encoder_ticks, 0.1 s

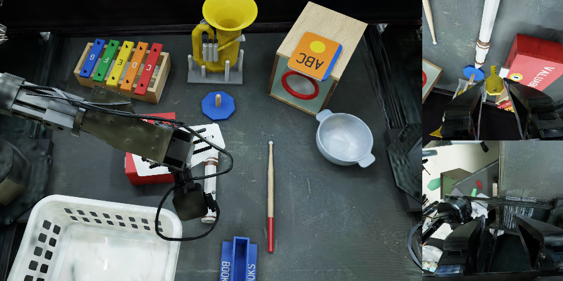R joints 53 -20 15 8 82 53, -260 -322 275, -25 1 -97, 97 2 -25, 41. L joints -12 10 10 24 68 53, 7 59 139, 37 -12 -92, -22 95 -21, 27. Camera -296 21 770, 45 -1 -89, -2 -100 -1
2653,1817,2218,2140,2981,2653,41,1916,2164,2166,2325,2827,2654,27

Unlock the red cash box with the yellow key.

2653,1817,2218,2140,2981,2653,42,1932,2132,2205,2337,2869,2739,0
